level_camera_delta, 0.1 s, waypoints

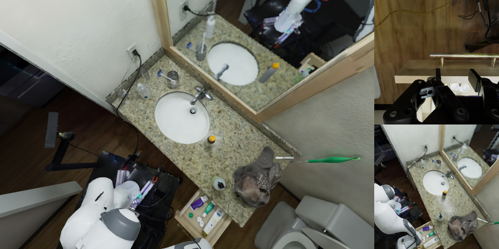R 52 991 -501, 0 100 0, -74 0 67, 51. Camera 1001, 0 97 23, 100 0 0

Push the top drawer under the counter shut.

R477513484501499500501
